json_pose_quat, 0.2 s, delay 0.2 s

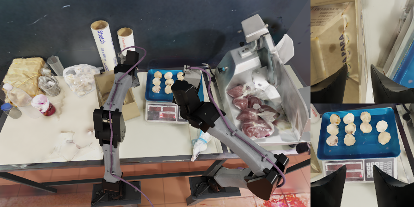R 327 -92 305, 92 -12 -38, -15 -99 -6, 44. L 492 154 165, 55 17 -82, 24 -97 -4, 38. Camera -133 50 939, 54 -3 -84, -7 -100 -1
{"right": {"position": [0.327, -0.092, 0.305], "rotation": [0.017, 0.827, -0.080, 0.557], "gripper": 0.044}, "left": {"position": [0.492, 0.154, 0.165], "rotation": [0.054, -0.947, -0.107, -0.297], "gripper": 0.038}}

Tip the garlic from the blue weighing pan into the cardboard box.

{"right": {"position": [0.327, -0.107, 0.252], "rotation": [-0.117, 0.778, -0.335, 0.518], "gripper": 0.038}, "left": {"position": [0.456, 0.128, 0.225], "rotation": [0.091, -0.923, 0.083, -0.365]}}
